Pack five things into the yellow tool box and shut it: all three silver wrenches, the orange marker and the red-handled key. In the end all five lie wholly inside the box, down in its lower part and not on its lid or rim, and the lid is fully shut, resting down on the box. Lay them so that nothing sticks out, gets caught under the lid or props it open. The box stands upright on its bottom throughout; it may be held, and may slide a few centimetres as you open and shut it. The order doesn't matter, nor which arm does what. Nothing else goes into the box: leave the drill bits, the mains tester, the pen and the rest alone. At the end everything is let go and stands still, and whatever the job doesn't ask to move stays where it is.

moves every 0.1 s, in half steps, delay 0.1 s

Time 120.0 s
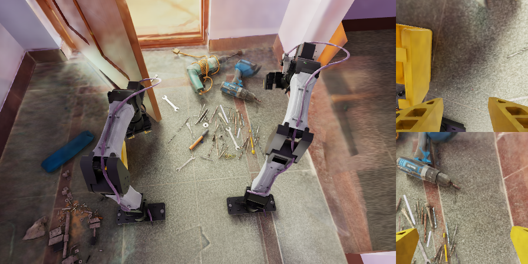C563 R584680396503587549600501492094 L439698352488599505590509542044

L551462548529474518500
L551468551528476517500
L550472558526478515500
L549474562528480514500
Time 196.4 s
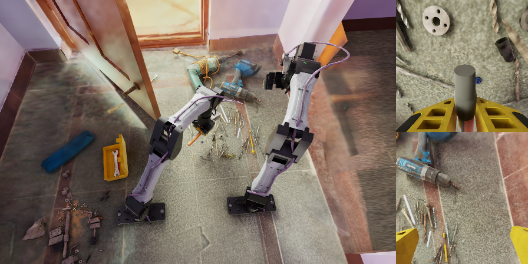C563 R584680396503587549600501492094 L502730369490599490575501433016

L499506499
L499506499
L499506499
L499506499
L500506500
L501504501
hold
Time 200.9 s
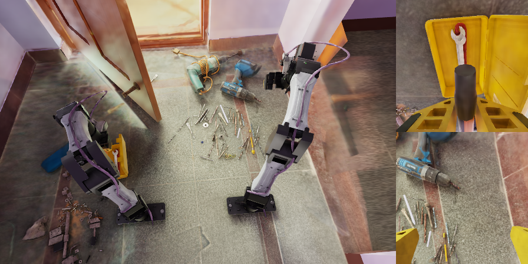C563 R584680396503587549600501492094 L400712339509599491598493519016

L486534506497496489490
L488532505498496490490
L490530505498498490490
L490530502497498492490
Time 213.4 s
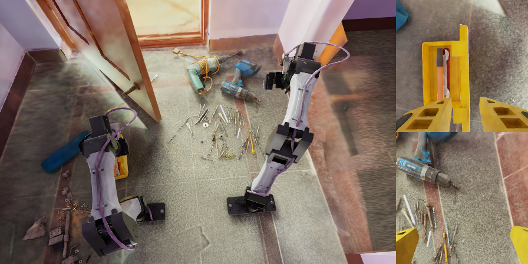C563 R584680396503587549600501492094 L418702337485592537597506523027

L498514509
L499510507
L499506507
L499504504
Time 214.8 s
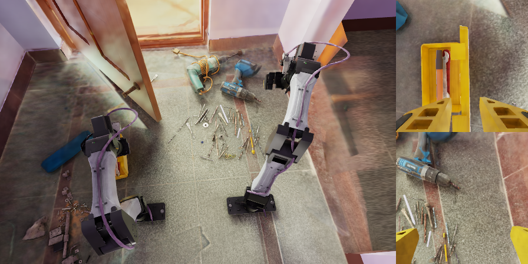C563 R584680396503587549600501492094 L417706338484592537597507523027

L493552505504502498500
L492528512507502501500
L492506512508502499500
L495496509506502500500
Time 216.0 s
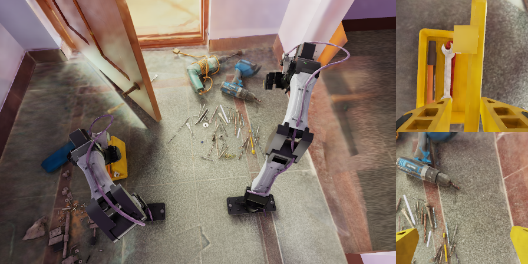C563 R584680396503587549600501492094 L407716335503592539594484529028

L490486505522514448500
L490488505522514448500
L490488505524512446500
L493490505525510445500
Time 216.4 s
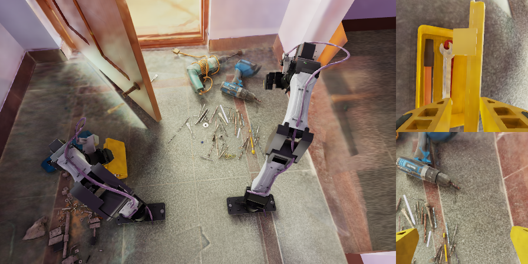C563 R584680396503587549600501492094 L401718334526586545588460527028

L495488503525508445500
L497490500525506445500
L496490502524506443500
L493496499522504445500
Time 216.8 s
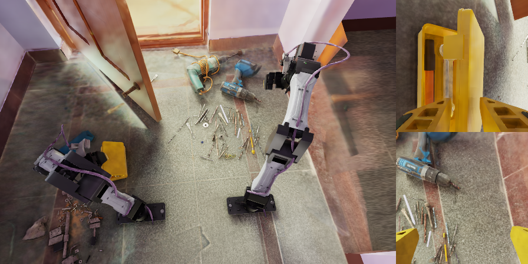C563 R584680396503587549600501492094 L396722334547573550575437521028

L492498501522502445500
L491500498520500456500
L491500498516500464500
L486490498514498475500
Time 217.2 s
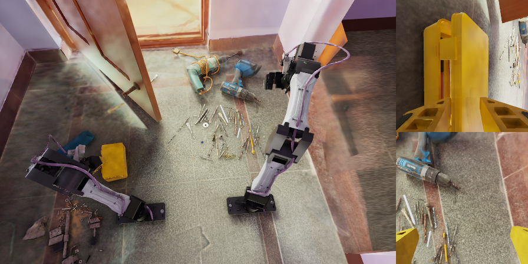C563 R584680396503587549600501492094 L392728333562558553560422516028

L479484497509498481500
L470466495514498491500
L463454491518498497500
L471440490526498507500
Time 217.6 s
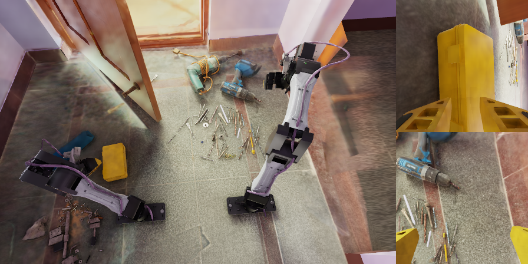C563 R584680396503587549600501492094 L388730332563555555559420512028

L481432491531498514500
L494420498535500521540
L496402502540500527540
L499392504542498532523
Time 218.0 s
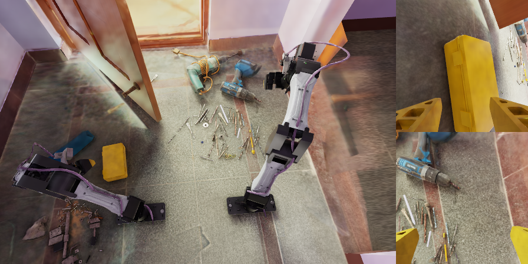C563 R584680396503587549600501492094 L381724330556555561570428501057

L501394501541498529500
L509422502531498514500
L511446502521498503500
L514462505514498494500
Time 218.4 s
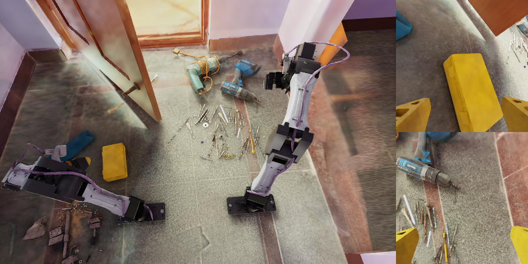C563 R584680396503587549600501492094 L379714330547555569582443490070

L516466503511496491500
L516468503509496490500
L514468502508496488500
L513472501505496491500
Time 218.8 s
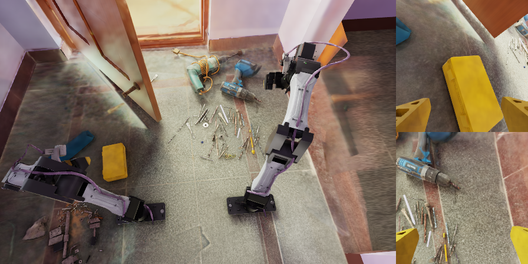C563 R584680396503587549600501492094 L379713331547553571582444488070

L511476499504496493500
L507484501
L506492500
hold
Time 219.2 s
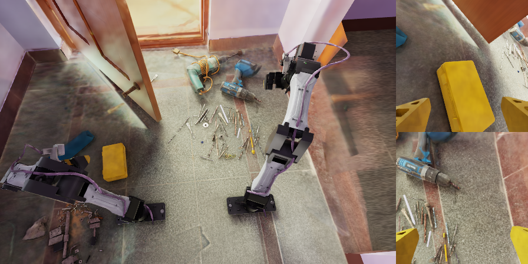C563 R584680396503587549600501492094 L381709331547550573580442488070

L501504499
L499504499
L499504499
L499504499
L499504499
L499504499
L499504499
L499504499
L499504499
L500504500
L500504500
hold
L500504500
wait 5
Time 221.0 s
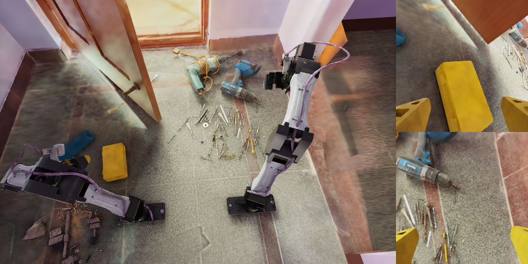C563 R584680396503587549600501492094 L381709331547549573580441488070

hold
hold
hold
hold
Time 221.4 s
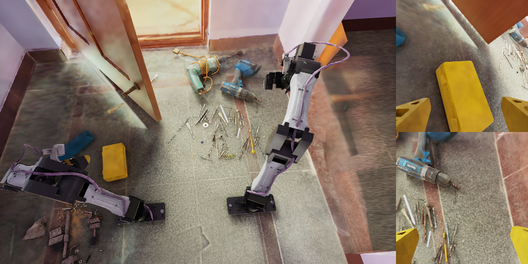C563 R584680396503587549600501492094 L381709331547549573580441488070

done
